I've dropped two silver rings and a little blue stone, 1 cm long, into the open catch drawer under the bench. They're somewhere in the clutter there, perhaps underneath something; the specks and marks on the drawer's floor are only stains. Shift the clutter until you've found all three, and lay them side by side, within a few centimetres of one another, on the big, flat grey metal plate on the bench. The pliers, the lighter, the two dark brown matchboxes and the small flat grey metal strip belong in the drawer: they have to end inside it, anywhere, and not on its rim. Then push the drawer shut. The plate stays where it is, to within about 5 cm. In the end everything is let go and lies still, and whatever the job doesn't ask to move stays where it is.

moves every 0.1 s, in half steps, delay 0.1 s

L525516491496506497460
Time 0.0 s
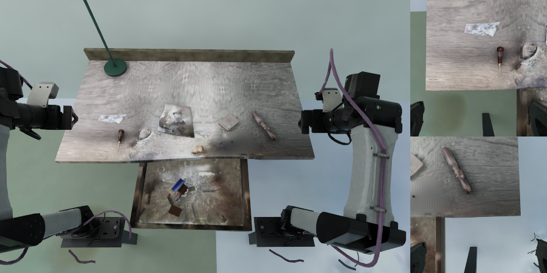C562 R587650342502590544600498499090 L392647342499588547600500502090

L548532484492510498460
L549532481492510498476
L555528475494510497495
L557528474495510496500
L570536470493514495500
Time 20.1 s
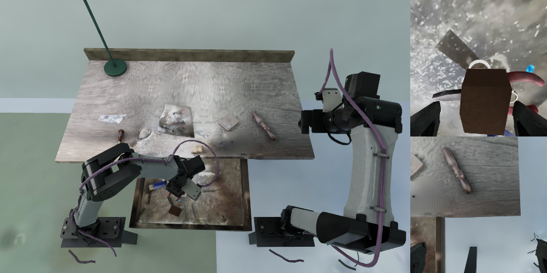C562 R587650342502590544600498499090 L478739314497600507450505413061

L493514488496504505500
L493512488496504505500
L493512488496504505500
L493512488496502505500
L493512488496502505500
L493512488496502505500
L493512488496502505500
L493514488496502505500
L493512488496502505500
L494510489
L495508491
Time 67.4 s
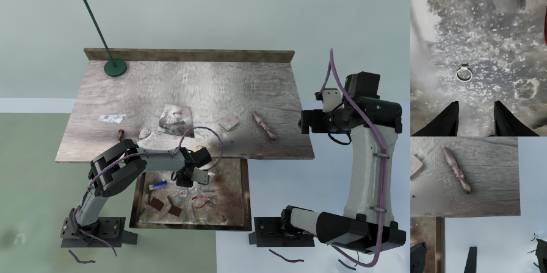C562 R587650342502590544600498499090 L484737321495600507492506401029

L507516505496488502500
L507520505496492502500
L510524506496494502500
L514524509496494502500
L514524509496494502500
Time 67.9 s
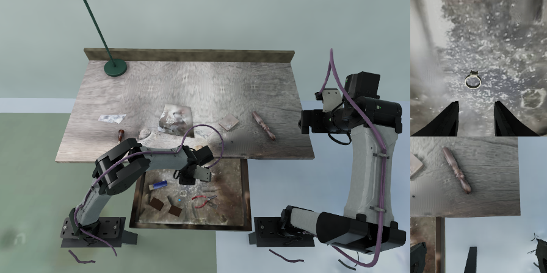C562 R587650342502590544600498499090 L486738323495600506497506400029

L509518504
L505514502
L502512499
L504512498
L504512498
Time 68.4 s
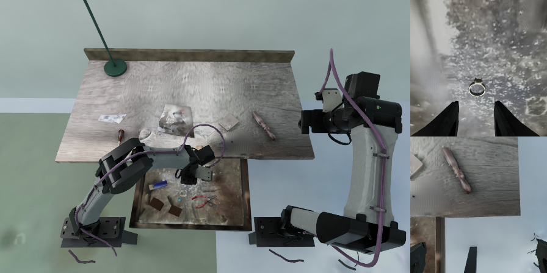C562 R587650342502590544600498499090 L487740324495600506497506400029

L504512498
L504512498
L504512498
L502510499
L502506499
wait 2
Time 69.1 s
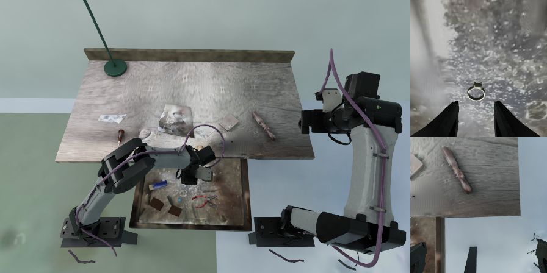C562 R587650342502590544600498499090 L487741324494600505499505400029

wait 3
L501510502500502500500
L504520503502504499500
L504518503
L505520504
L505518504
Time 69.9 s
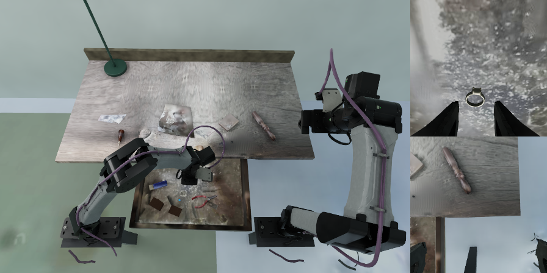C562 R587650342502590544600498499090 L487743324493600504499504400029

L505520504
L498520501501504502500
L495520498
L495520498499504503500
L494522497
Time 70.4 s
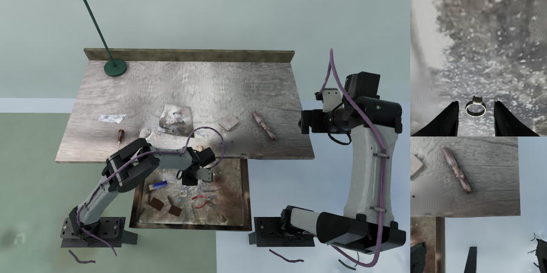C562 R587650342502590544600498499090 L488745324493600504499504400029

L494522497
L494520497
L494520497
L494520497
L494520497
L494522497
L494520497
L494520497
L494520497499504503495
L495520498499504503495
L494520497499504503492
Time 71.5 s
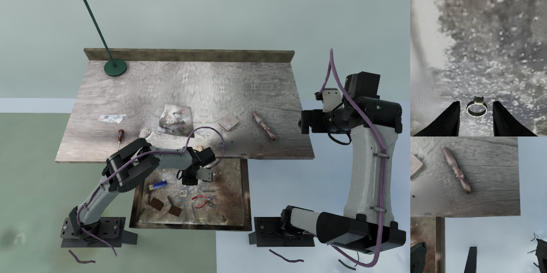C562 R587650342502590544600498499090 L488745324493600504499504400026

L493520495499504503492
L493520495499504503492
L492520493499504503492
L492520493499504503492
L492520493499504503493
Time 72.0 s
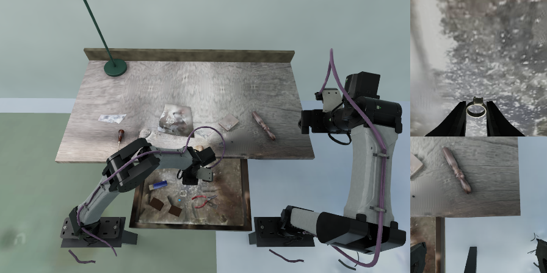C562 R587650342502590544600498499090 L488745324493600504499504400017

L492520493499504503495
L492520493499504503506
L492520493
L492520493
L499506498502504499500
L505492502504504495500
L503462501503504496500
L503432501503504496500
L499394498503498496500
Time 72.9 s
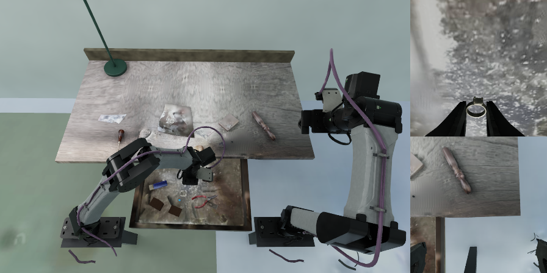C562 R587650342502590544600498499090 L488745324493600504499504400016

L502360499503490494500
L501342506505482493500
L496342509505474493500
L477358526503464496500
L463374540501458497500
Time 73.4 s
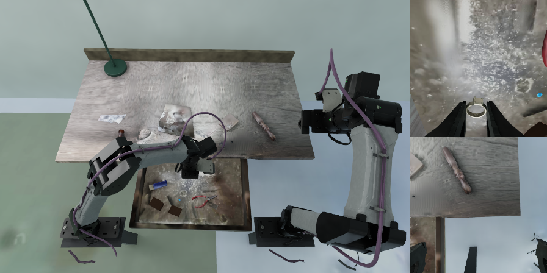C562 R587650342502590544600498499090 L489723326496600505508506401016

L454402558502454499500
L451422565501454497500
L460442548504464498500
L464456551503466496500
L465466557504466495500
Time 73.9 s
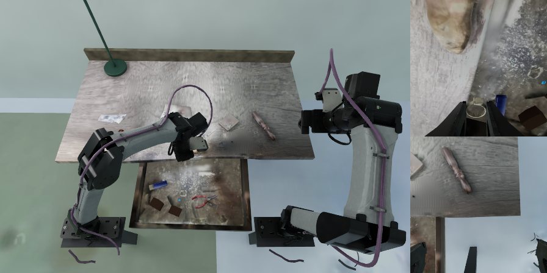C562 R587650342502590544600498499090 L481710339494600504536506407016

L475470554506470494500
L470480563506468494500
L467490565504466498500
L472498558504470498500
L468500563502468499500
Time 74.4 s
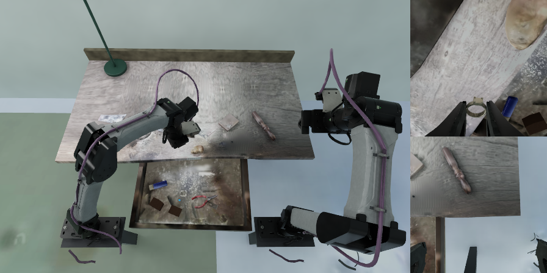C562 R587650342502590544600498499090 L475706351497600505556506417016

L466500564502468499500
L472496562504470498500
L467498565504468498500
L465498566504466498500
L468498563504470498500
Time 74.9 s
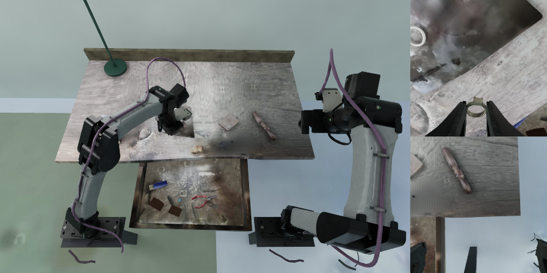C562 R587650342502590544600498499090 L468706365497600506572506431016

L465508566504468498500
L466514564502468499500
L470518559502470499500
L477530542502476499500
L484534522502482499500
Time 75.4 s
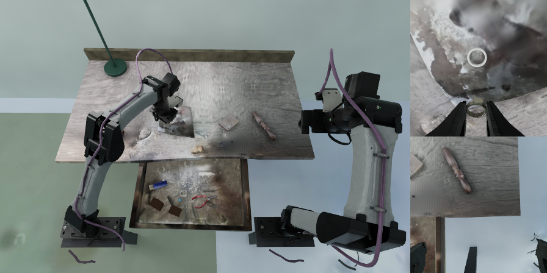C562 R587650342502590544600498499090 L461709379498600507585506448016

L494534514504488498500
L500536513504490498500
L501528511504494498500
L500528509
L499526507
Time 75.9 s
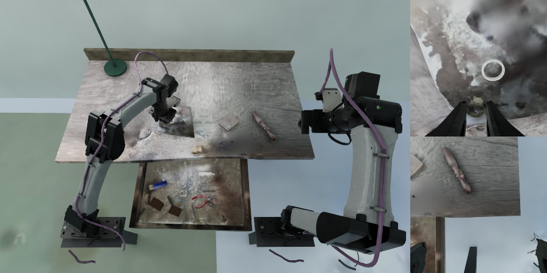C562 R587650342502590544600498499090 L460714382498600507589505455016

L499526507
L500526504
L499528503
L499528503
L500522504
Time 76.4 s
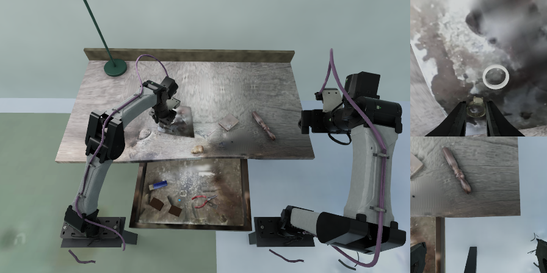C562 R587650342502590544600498499090 L460718382498600507589505456016

L500516504
L499512503
L499510503
L498510501
L498510501
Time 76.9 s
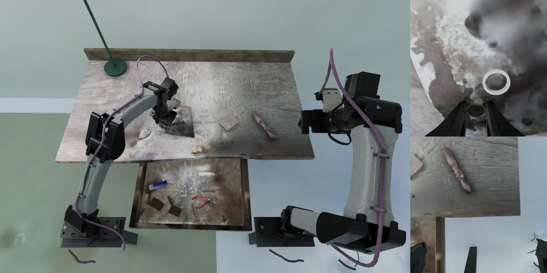C562 R587650342502590544600498499090 L460719382498600508589505456016

L498510501
L498510501
L498510501
L498510501
L498508501
L498508501
L498508501
L497508499
L497508499
L498508501
L497508499
L497508499
L497508499
L497508499
L497508499
L497508499501498502514
L496508497499498503512
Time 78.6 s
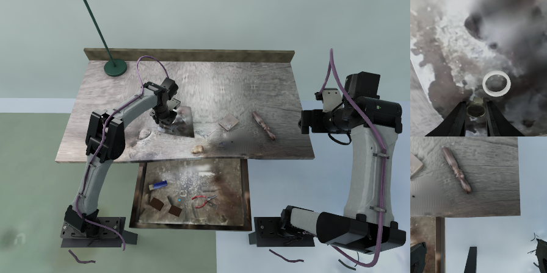C562 R587650342502590544600498499090 L460719382498600508589505456018

L498508496498498501507
L503508494
L507482501505500497500
L510456506511502494500
L510426502510502497500
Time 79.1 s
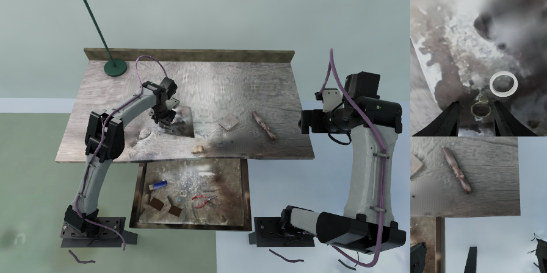C562 R587650342502590544600498499090 L459719383498600508590505457028

L510396497510502497500
L514390472507506496495
L519394447505508497495
L521412432504510498500
L526444418500514500500
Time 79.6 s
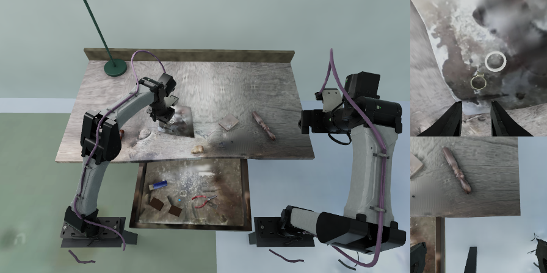C562 R587650342502590544600498499090 L459710379498600508590505456024

L526470416500516500500
L525484412500516500500
L524478444505512497500
L530470450509512495500
L531468447511514494500
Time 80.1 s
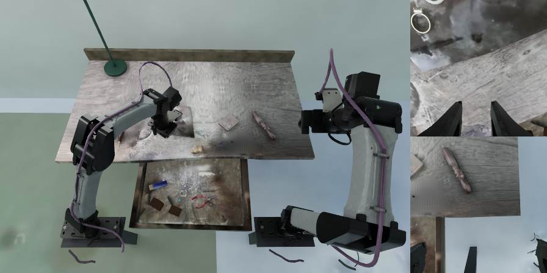C562 R587650342502590544600498499090 L462710361495600501585505448024

L529472428507516496500
L528468446509514495500
L529468448510514493500
L529468444510516493500
L528468426508518494500
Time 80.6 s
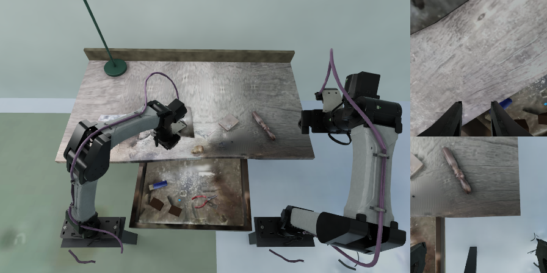C562 R587650342502590544600498499090 L465711348495600501580505440024

L528466446508516494500
L528468446508516494500
L525472441508518494500
L523474424506522494500
L524472442506518494500
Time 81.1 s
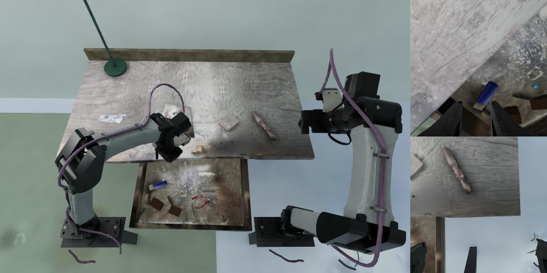C562 R587650342502590544600498499090 L468711334494600500573504432024

L527470445508518494500
L524474439508520494500
L522476422504524495500
L521474441506518494500
L523482445506518494500
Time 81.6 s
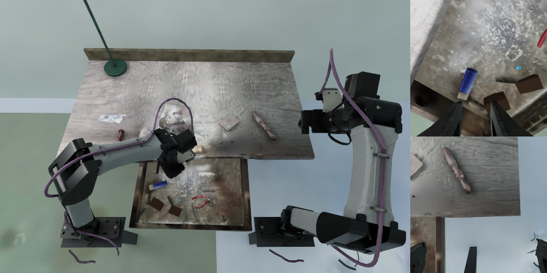C562 R587650342502590544600498499090 L472710320494600501562504422024

L520492440506520494500
L521500425504524495500
L523516429504524495500
L523532445505520493500
L520546457505516493500
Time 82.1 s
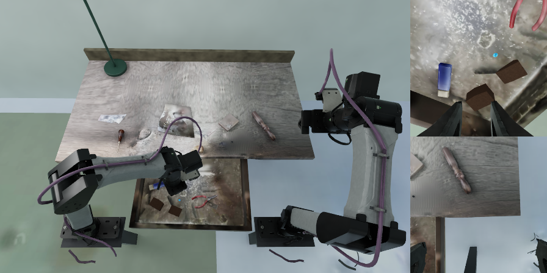C562 R587650342502590544600498499090 L474714306492600501550505413024

L520560474505510493500
L520572487504506495500
L516578496504504495500
L516550500504502495500
L519536501505502493500
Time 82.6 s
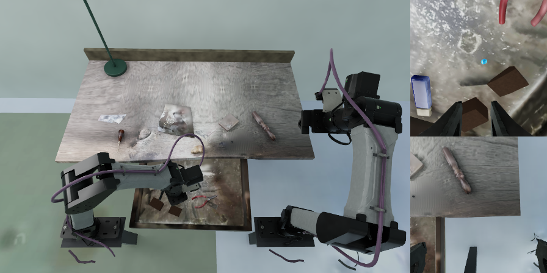C562 R587650342502590544600498499090 L475727301491600501546505411024

L520530503505502493500
L513536500504502495500
L505536497
L505522497
L508516498
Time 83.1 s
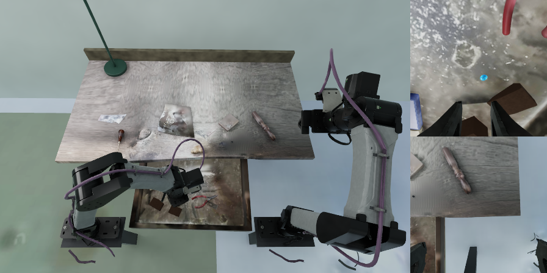C562 R587650342502590544600498499090 L476736301493600501546505411024

L508514498
L504518495
L502518495
L502518495
L503516496
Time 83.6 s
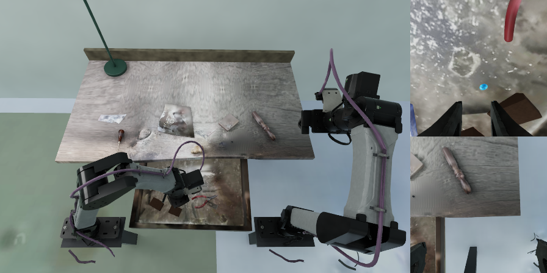C562 R587650342502590544600498499090 L476739301494600502546504412024

L503510496
L503504496
L503500496
L502500495
L500500496
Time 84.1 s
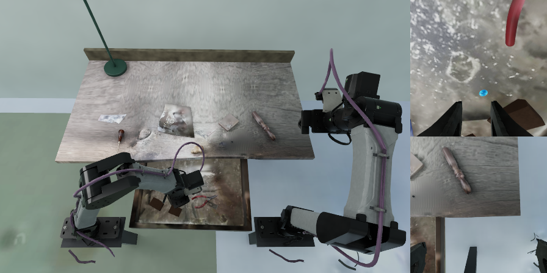C562 R587650342502590544600498499090 L477741302494600502546504411024

L500500496
hold
hold
hold
hold
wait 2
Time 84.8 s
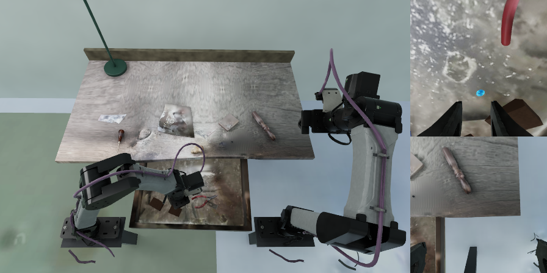C562 R587650342502590544600498499090 L477741301494600502545505411024

hold
hold
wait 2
L503510496497500499500
L505520493495500498500
L504520491
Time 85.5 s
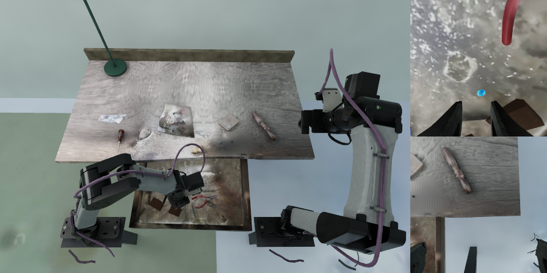C562 R587650342502590544600498499090 L477741301494600503545505411024

L502524492
L503522494
L504524495
L504518495
L501516493496500500500
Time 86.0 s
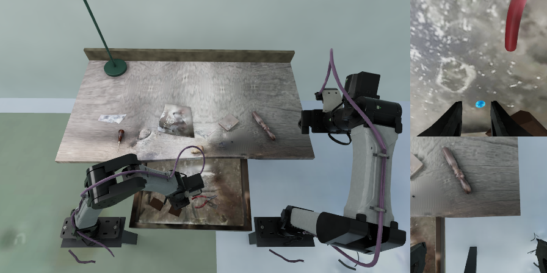C562 R587650342502590544600498499090 L477745301494600503545505411024

L498514492495500503500
L493516490493500504500
L493518490493500504500
L493518490493500504500
L493518490493500504500
L493518490493500504500
L493518490493500504500
L493518490493500504500
L493518490493500504500
L493518490493500504500
L493518490493500504500
L495514491495500503495
L498510492495500503495
L498510492495500503494
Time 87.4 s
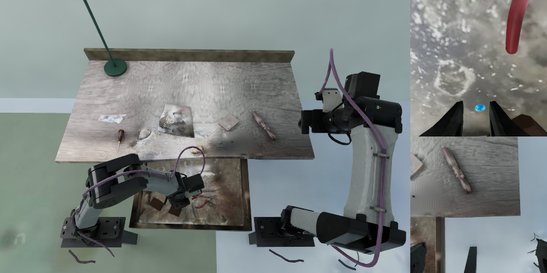C562 R587650342502590544600498499090 L477746301494600503545505411021

L496512493495500503494
L496512493495500503494
L496512493495500503494
L496512493495500503495
L495512491495500503495
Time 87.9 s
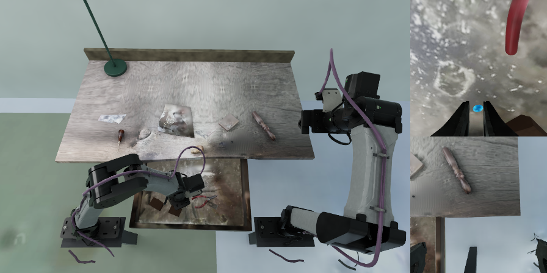C562 R587650342502590544600498499090 L477746301494600503545505411010

L495510491495500503495
L495510491496500500495
L494510492496500500495
L495510491496500500495
L502500495496500497507
L510490497499500494500
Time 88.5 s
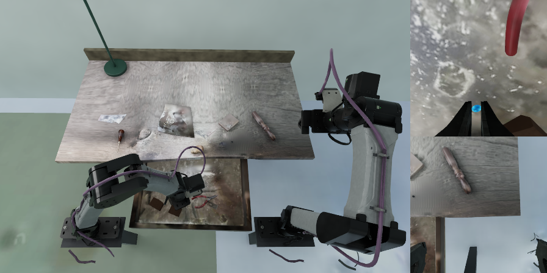C562 R587650342502590544600498499090 L477746301493600503545505411007

L508458498499500494500
L507426496499500494500
L504386495
L504354498499502494500
L501344506
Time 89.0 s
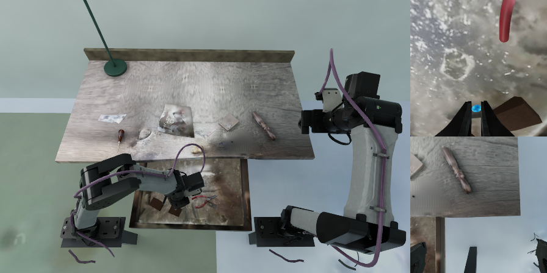C562 R587650342502590544600498499090 L477738300494600502545504411007

L497344511499498498500
L483358536498490501500
L473370560498482501500
L466402581498476501500
L468428585500476500500
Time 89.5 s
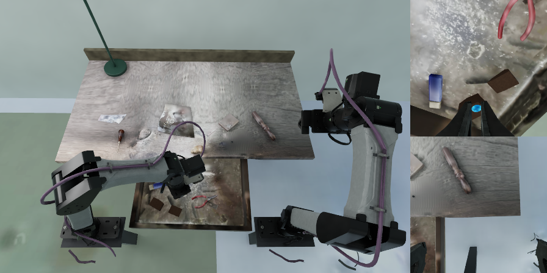C562 R587650342502590544600498499090 L478714307497600501552503414007

L473446580502478499500
L484460554502486499500
L486474559502488499500
L485484569500486500500
L484486585502482499500
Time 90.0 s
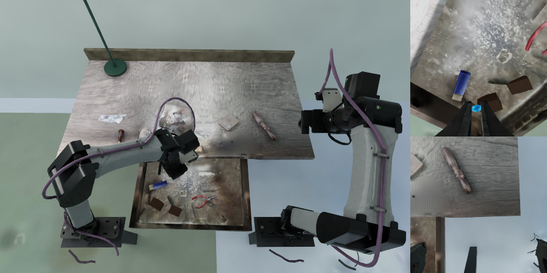C562 R587650342502590544600498499090 L475708321497600501564503423007

L488484570503486496500
L488482567504488495500
L488482572504488495500
L490482587504486495500
L489484569503488496500
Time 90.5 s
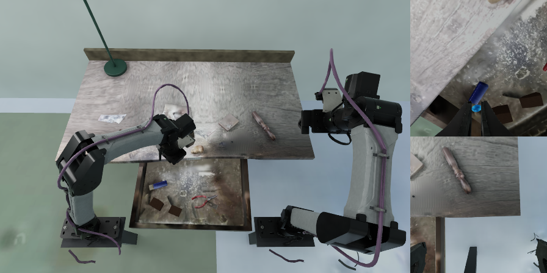C562 R587650342502590544600498499090 L473708335497600501573503432007

L487484568504490498500
L488482570504490498500
L487482586504488498500
L487482568504492498500
L482484568504492498500
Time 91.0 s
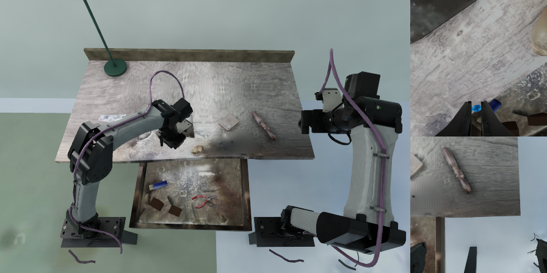C562 R587650342502590544600498499090 L471708351498600502580503440007

L482482568502492499500
L483482586504490498500
L483484566504492498500
L477492562502492499500
L479496563502494499500
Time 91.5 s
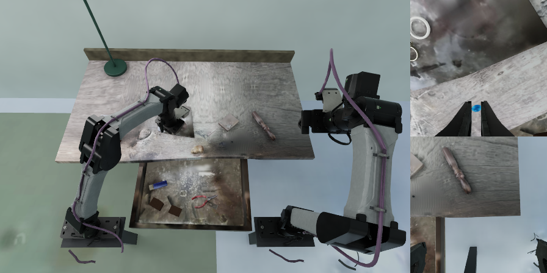C562 R587650342502590544600498499090 L469708365499600504585503448007

L484500576504494498500
L484498554
L482508534
L487512518500500500500
L493516522
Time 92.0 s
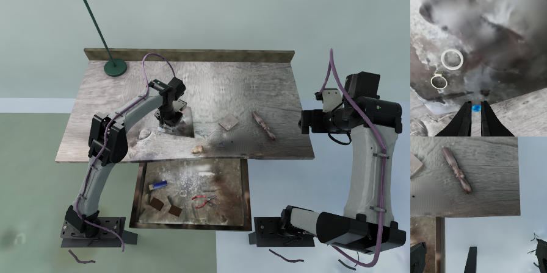C562 R587650342502590544600498499090 L467712375499600504588503452007

L495516525
L496504527507500496500
L498498526509500495500
L499496523509502495500
L498502517507502496500
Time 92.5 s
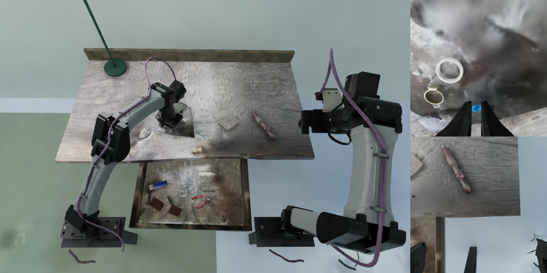C562 R587650342502590544600498499090 L467717376498600503588503452007

L493506513
L492508511
L496506514
L495504512
L493504513
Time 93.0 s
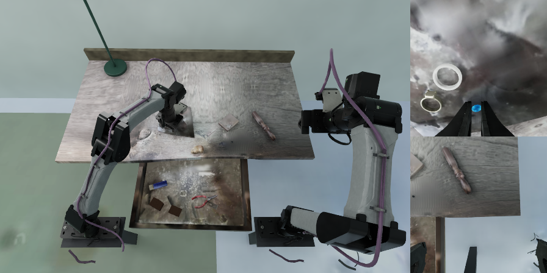C562 R587650342502590544600498499090 L467719377499600503588503452007

L495504512
L495504512
L493504513
L493504513
L495504512
L495504512
L495504512504502498514
L493504513504502498512
L495504512504502498507
L499504507
L499504507
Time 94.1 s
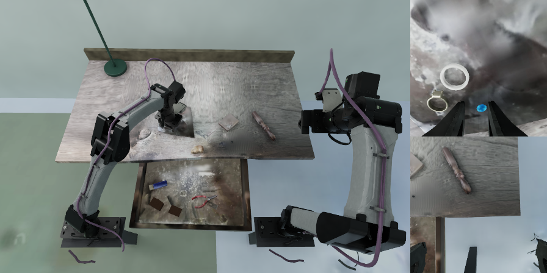C562 R587650342502590544600498499090 L466719377498600504588504453019

L499504507
L502478512509502495500
L505454518514502492500
L503422514514502492500
L503390510512502493500
L506386481511502499495
L510390454510500506495
L508412430506500511494
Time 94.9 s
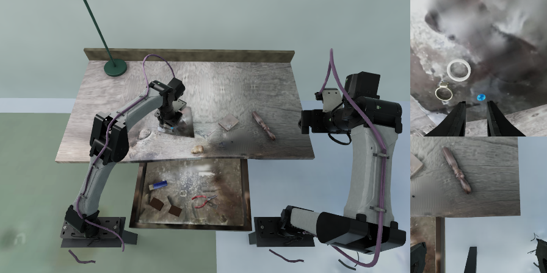C562 R587650342502590544600498499090 L467713377498600505588504453016

L509444418503500514494
L504468418504498516495
L499478421507498517495
L500472448510498510500
L507466453515500508500
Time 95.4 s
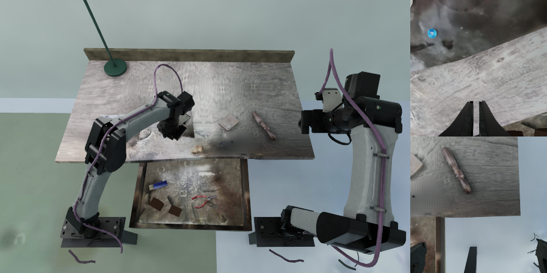C562 R587650342502590544600498499090 L469712357486599500585512449003

L510464454519500506500
L508468439519502510500
L512466455519502506500
L512464455521504505500
L510464451521504505500
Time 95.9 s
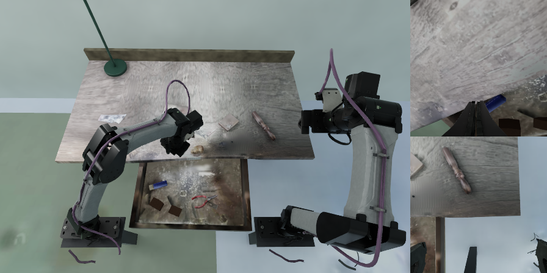C562 R587650342502590544600498499090 L471714343477597504581521445001

L508464439522506507500
L511462458520506503500
L512464455522508502500
L510466451522508502500
L506468438522510504500
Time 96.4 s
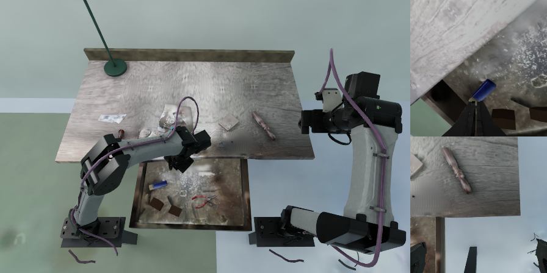C562 R587650342502590544600498499090 L473714331471595510576529441001

L510466456521508500500
L512468455522510499500
L511470453522512499500
L508470439524516503500
L511468453522514499500
